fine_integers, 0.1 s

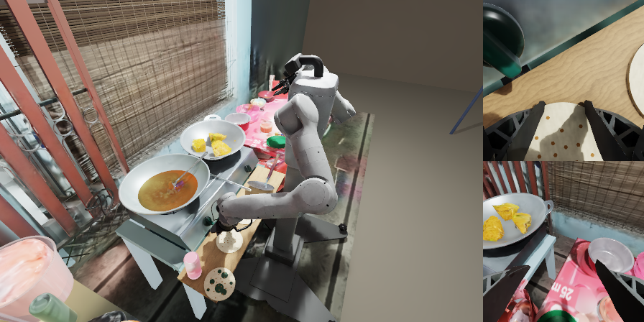R 261 -404 580, 76 29 -58, 37 -93 1, 82. L 202 404 217, 26 -16 -95, -54 -84 -1, 51. Camera -119 907 1103, 33 -71 -62, -91 -42 0
26056,-40428,57979,-26113,-5113,-13452,8220,20224,40403,21744,28996,-8606,4612,5056

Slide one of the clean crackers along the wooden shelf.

26056,-40428,57979,-26113,-5113,-13452,8220,18957,41238,21651,29012,-8527,4573,4956
